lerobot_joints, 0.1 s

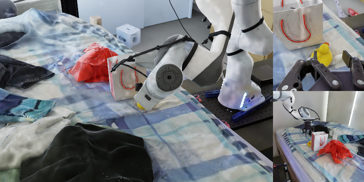R joints 17 20 14 -102 -36 79 -33, 482 93 99, -24 -75 -61, -94 33 -3, 61. Camera 921 942 735, -33 -76 -56, -92 40 1
{"j1.pos": 16.8, "j2.pos": 19.7, "j3.pos": 13.5, "j4.pos": -101.9, "j5.pos": -35.9, "j6.pos": 79.2, "j7.pos": -32.7, "grip.pos": 70}

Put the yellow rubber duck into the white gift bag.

{"j1.pos": 17.3, "j2.pos": 20.4, "j3.pos": 13.7, "j4.pos": -102.5, "j5.pos": -38.0, "j6.pos": 79.4, "j7.pos": -34.4, "grip.pos": 70}
